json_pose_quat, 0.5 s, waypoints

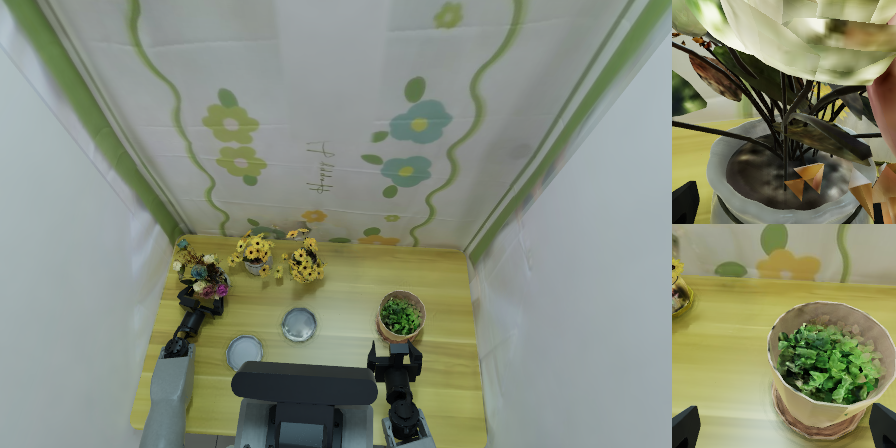R 337 -185 206, 90 6 -44, 7 -100 0, 89. L 526 368 58, 97 -24 -1, -24 -97 0, 88. Camera 64 -33 1323, 49 1 -87, 5 -100 2
{"right": {"position": [0.337, -0.185, 0.206], "rotation": [0.016, -0.849, -0.029, -0.528], "gripper": 0.089}, "left": {"position": [0.526, 0.368, 0.058], "rotation": [0.083, 0.706, -0.087, 0.698], "gripper": 0.088}}

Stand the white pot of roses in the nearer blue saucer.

{"right": {"gripper": 0.090}, "left": {"position": [0.530, 0.366, 0.059], "rotation": [0.084, 0.708, -0.086, 0.696], "gripper": 0.042}}
